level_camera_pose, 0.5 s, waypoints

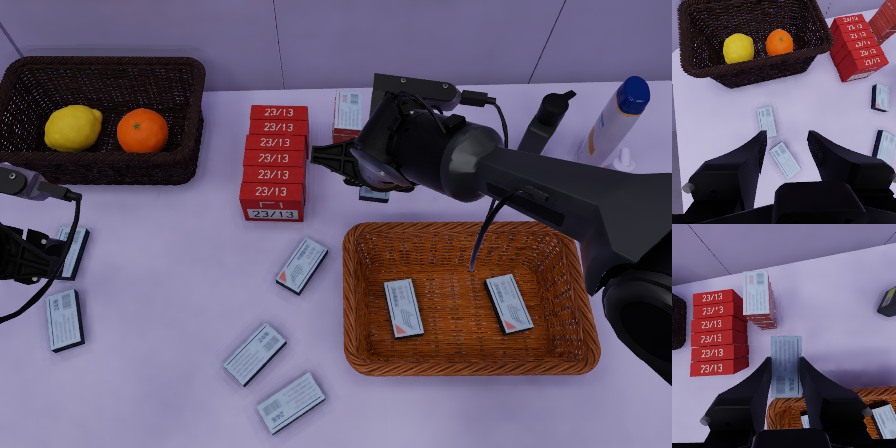R 51 570 383, -3 89 46, 99 8 -9, 33. L -343 550 269, 15 86 49, 96 -1 -28, 54. Camera 685, 0 88 47, 100 0 0
R513642346497589546599508491033 L414637317515586549596499472054

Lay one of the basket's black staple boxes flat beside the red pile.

R502665351501594534600500496032 L414638317515586549596499472054
